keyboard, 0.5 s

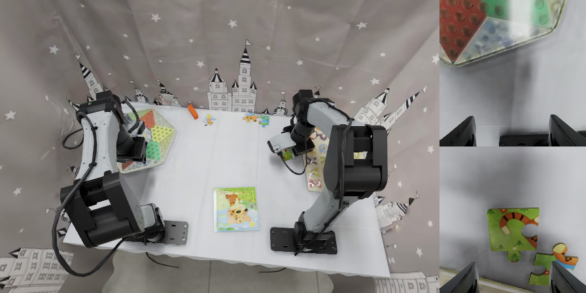R 260 789 410, 1 100 0, -35 0 94, 54. L -265 696 325, 1 100 -2, 100 -1 -6, 55. Camera 827, 0 88 47, 100 0 0

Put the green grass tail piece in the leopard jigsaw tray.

R> a4 f12 s1 L> d1 x1
